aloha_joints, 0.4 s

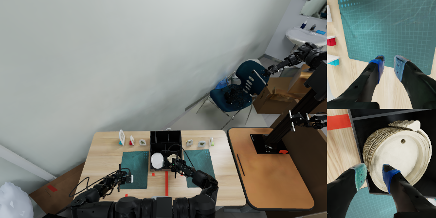R joints 41 23 -69 71 16 28 -49, 338 -67 81, 32 14 -94, 94 -13 31, 20. L joints -29 -81 73 96 -1 -17 0, 256 269 136, 45 -26 -85, -88 2 -48, 13. Camera -96 -10 1241, 65 1 -76, -1 -100 -2
[-0.504, -1.420, 1.266, 1.675, -0.015, -0.303, -0.006, 0.14, 0.708, 0.410, -1.198, 1.241, 0.280, 0.484, -0.862, 0.21]

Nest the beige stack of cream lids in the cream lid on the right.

[-0.504, -1.420, 1.266, 1.675, -0.015, -0.303, -0.006, 0.15, 0.702, 0.497, -1.174, 1.373, 0.332, 0.494, -0.927, 0.25]
